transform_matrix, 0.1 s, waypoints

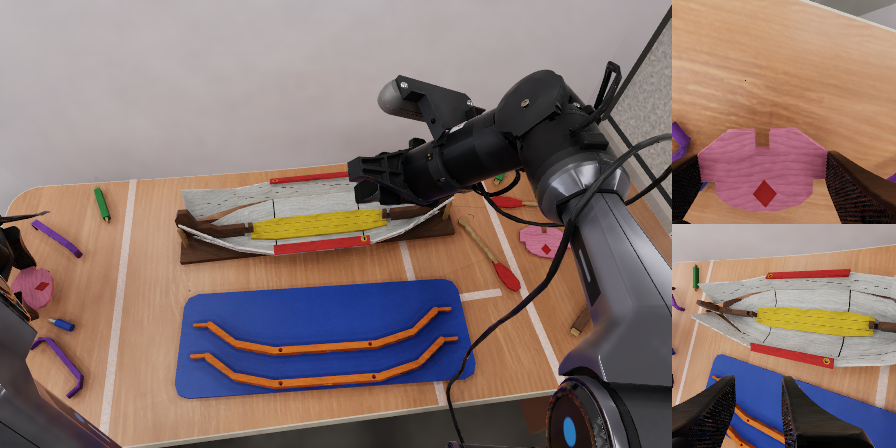R 301 -82 212, 35 52 -77, 19 -85 -49, 30. L 317 406 47, 5 -7 -100, 97 24 4, 79. Camera -31 6 646, 56 -7 -83, -12 -99 0
right matrix: 0.916 0.188 0.355 0.301 -0.027 -0.852 0.523 -0.082 0.401 -0.489 -0.775 0.212; gripper: 0.030
left matrix: -0.238 0.970 0.053 0.317 0.968 0.242 -0.068 0.406 -0.079 0.035 -0.996 0.047; gripper: 0.079

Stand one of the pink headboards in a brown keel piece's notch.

right matrix: 0.916 0.187 0.355 0.301 -0.028 -0.852 0.523 -0.081 0.400 -0.489 -0.775 0.212
left matrix: -0.182 0.973 0.138 0.315 0.951 0.210 -0.225 0.325 -0.248 0.091 -0.964 0.078; gripper: 0.066
